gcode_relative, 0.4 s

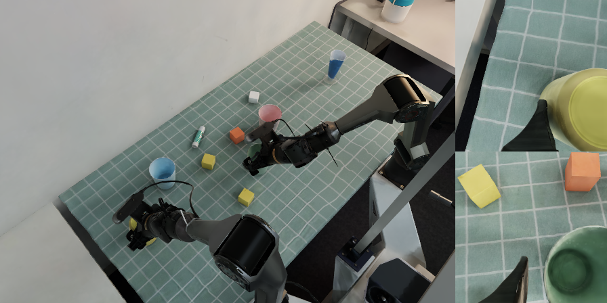R 311 -10 74, 56 -7 -83, -9 -100 3, 95. L 378 375 63, 53 12 -84, 20 -98 -2, 63. Camera -30 456 985, 39 -38 -84, -69 -72 0

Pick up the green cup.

T1 G91 G1 X-1.1 Y1.0 Z0.9 A-0.4 B0.0 C0.1 S77.5
T2 G91 G1 X0.2 Y0.0 Z0.4 A0.1 B-0.4 C0.2 S85.9
